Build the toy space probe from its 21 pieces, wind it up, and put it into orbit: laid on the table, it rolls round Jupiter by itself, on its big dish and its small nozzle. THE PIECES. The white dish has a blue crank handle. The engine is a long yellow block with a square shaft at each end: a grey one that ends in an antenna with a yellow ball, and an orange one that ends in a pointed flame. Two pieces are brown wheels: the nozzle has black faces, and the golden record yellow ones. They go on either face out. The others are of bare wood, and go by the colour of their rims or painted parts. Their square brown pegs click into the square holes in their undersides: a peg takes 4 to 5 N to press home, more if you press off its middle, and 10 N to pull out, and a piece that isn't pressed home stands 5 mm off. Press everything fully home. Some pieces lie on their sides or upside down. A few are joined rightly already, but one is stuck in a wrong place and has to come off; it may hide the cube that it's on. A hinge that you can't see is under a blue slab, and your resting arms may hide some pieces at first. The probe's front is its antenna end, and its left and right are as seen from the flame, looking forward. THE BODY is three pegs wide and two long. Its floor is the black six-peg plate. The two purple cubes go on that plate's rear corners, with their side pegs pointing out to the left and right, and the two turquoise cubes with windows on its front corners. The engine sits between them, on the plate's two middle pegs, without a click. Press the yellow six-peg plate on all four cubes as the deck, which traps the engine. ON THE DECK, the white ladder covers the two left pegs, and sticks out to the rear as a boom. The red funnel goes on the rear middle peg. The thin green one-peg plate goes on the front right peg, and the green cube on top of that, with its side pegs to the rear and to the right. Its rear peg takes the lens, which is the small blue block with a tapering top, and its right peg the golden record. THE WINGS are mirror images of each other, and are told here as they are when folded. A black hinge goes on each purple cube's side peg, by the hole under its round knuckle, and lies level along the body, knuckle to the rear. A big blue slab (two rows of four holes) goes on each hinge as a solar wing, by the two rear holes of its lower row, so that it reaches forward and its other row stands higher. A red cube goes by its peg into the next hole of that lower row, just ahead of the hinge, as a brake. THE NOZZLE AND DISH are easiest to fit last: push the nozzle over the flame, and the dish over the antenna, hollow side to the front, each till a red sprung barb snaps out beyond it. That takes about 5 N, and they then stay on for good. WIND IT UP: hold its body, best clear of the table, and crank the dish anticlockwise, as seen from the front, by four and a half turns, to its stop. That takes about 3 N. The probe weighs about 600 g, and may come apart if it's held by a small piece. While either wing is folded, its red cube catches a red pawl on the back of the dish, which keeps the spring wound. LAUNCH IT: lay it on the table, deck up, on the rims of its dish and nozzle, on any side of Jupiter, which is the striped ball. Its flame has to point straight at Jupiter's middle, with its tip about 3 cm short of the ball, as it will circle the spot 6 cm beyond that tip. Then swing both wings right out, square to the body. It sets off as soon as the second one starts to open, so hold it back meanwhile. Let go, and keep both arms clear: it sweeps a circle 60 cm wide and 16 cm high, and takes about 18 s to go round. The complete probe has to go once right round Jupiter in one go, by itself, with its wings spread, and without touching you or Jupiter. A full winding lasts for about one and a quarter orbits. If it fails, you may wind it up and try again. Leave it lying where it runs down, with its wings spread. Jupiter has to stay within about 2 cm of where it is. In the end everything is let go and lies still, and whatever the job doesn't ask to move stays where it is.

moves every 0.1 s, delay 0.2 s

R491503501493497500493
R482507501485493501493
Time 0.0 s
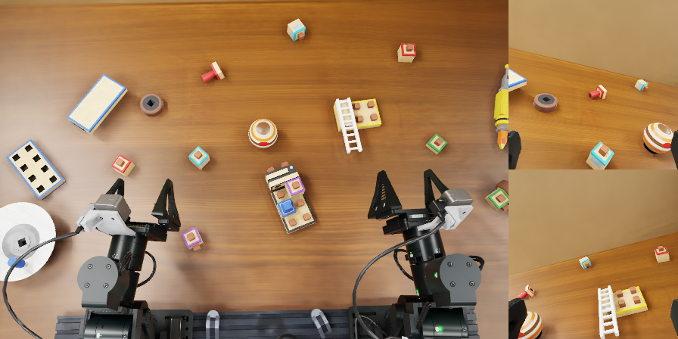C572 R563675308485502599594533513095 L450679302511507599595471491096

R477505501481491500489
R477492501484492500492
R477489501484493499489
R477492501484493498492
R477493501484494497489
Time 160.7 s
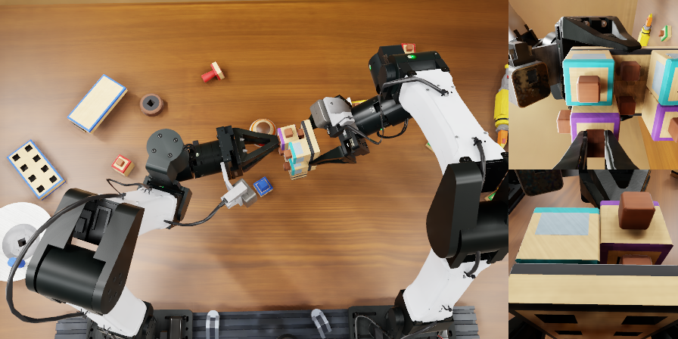C572 R521684322419553475473503596064 L507677321597497526503600499013

R494498496 L500497501
R494498496 L500497501
R495498497 L501497501
R495498497 L501497501
R496498497 L501497501
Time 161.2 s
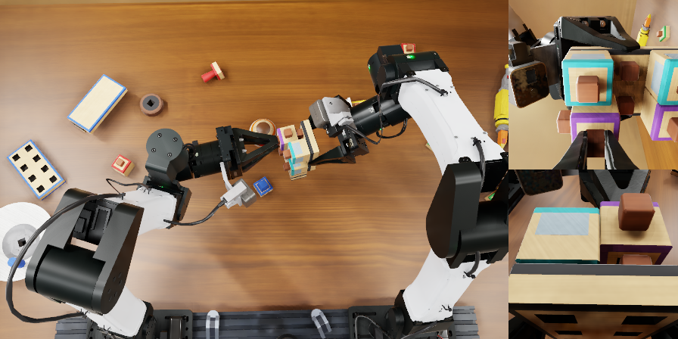C572 R520684322419554475473504596064 L507677321597498525503600498013

R496498497 L501497501
R496498497 L501497501
R496498497 L501497501
R496498497 L501497501
R496498497 L501497501
R496498497 L502497501
R496498497 L502497501
R497498497 L501497501
R497498497 L502497501
R496498497 L502495501502499499490
R496498497 L501494501503499499490
R497498497 L502493501504499499490
R497499497 L502492501504499499490
R497499497 L502492501504499499490
R498499497 L502491501505499499490
R498499497 L502490501505499499490
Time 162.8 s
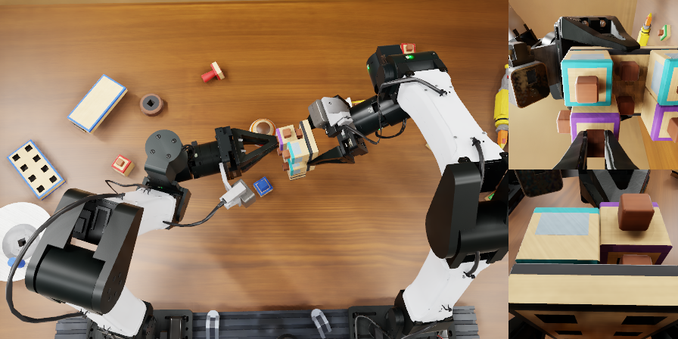C572 R520684322419553475473503596064 L507677321597497526503600499013

R498499497 L503490501505499499490
R498499497 L503492501504499499490
R498500497 L503493501503499499490
R498500497 L503493501503499499490
R498500497 L503493501503499499490
R498500497 L503493501503499499490
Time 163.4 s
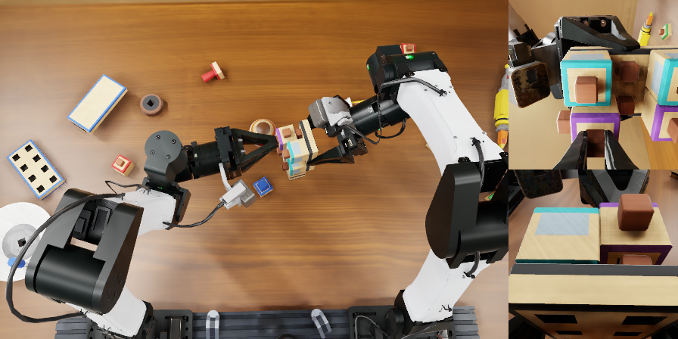C572 R520684322419553475473503596064 L506677321596497526503600500013

R499500497 L503493501503500499490
R499500497 L503493501503500499490
R499500497 L503493501503500499490
R499500497 L503493501503500499490
R499500497 L503493501503500499490
R499500497 L503493501
R499500497 L503493501
R499500497 L503494501
R499500497 L503493501
R499500497 L503494501
R499500497 L503492501504500499490
R499500497 L503491501505500499490
R499501498 L503490501505500499490
R499501497 L503489501506500499490
R499501497 L503489500506500498490
R499501497 L503488500507500498490
R500502497501498498490 L504488500506500498490
R501503497501498498490 L504489500506500499490
R501503497501498497490 L504491500504500499490
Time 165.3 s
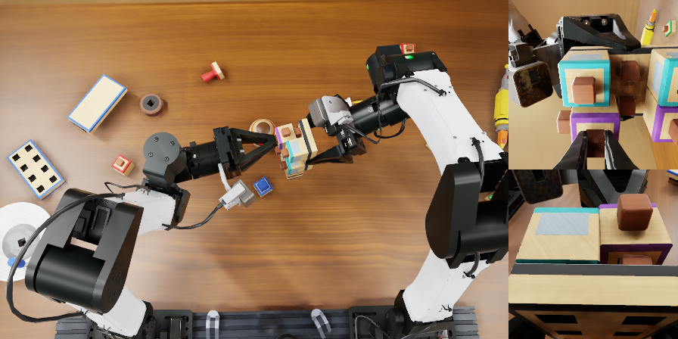C572 R519683322418551475473503596064 L506676321596495527504600503013

R501504497501498497490 L504492500503500499490
R501504498501498497490 L504492500503500499490
R501504498501498497490 L504492500503500499490
R501504498501498497490 L504492500503500499490
R501504498501498497490 L504492500503500499490
R501504498501498497490 L504492500503500499490
R501504498501498497490 L504492500503500499490
R501504498501498497490 L504492500503500499490
R501504498501498497490 L504492500503500499490
R501504498501498497490 L504492500503500499490
R501504498501498497490 L504492500503500499490
R501504498501498497490 L504492500503500499490
R501504498501498497490 L504492500503500499490
R501504498501498497490 L504492500503500499490
R501503498501498498490 L499494498503501499490
R501503498 L496496495502501500490
R501503499 L493497494
R502502500 L492497494501501500490
R502499502500501500490 L493496495
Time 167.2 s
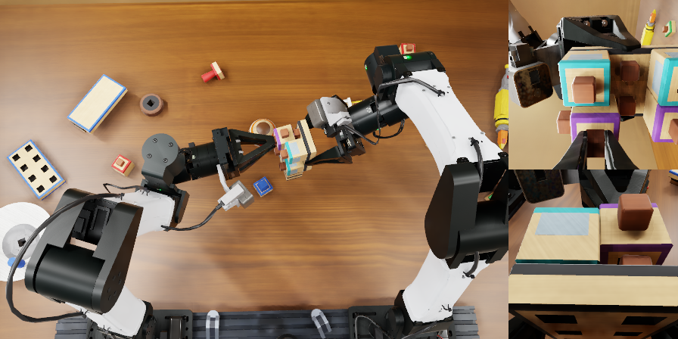C572 R518683321419552474471502596064 L505676320596495526504600503013

R503498503499503502490 L493495497
R504498504499503502490 L496495500
R504498504499503502490 L499496502501500500490
R504498504499503502490 L502497504
R504498504499503502490 L501497505501499500490
R504498504499503502490 L501497505
R504498504499503502490 L501497505
R502498503499502502490 L500497505
R502498503 L500497505
R502499502 L501496505
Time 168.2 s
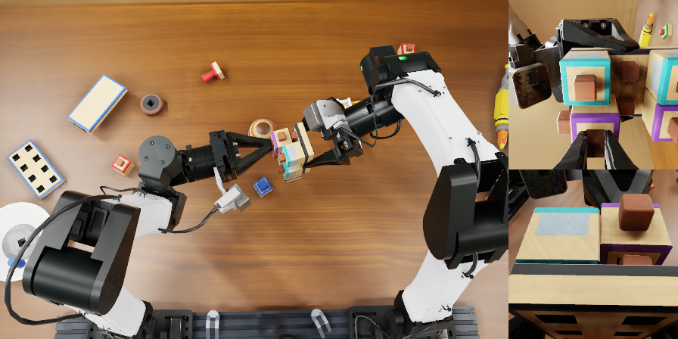C572 R517683320419552473470502595064 L504677319596496526504600502013

R503501502 L500496504
R503502501 L500497503
R503503500 L500498502
R502503500 L500498502
R502503500 L500499502
